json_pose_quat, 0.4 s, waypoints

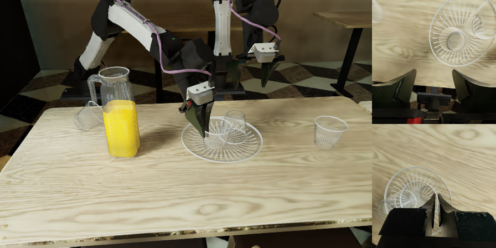R 440 145 83, 63 33 -70, 32 -93 -16, 6. L 295 304 157, 43 4 -90, 12 -99 1, 86. Camera 1065 38 500, -85 7 -53, 9 100 0
{"right": {"position": [0.440, 0.145, 0.083], "rotation": [0.134, -0.914, -0.122, -0.364], "gripper": 0.006}, "left": {"position": [0.295, 0.304, 0.157], "rotation": [0.010, -0.974, -0.058, -0.221], "gripper": 0.086}}

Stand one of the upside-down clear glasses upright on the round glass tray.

{"right": {"position": [0.440, 0.148, 0.079], "rotation": [0.134, -0.911, -0.127, -0.370], "gripper": 0.024}, "left": {"gripper": 0.087}}
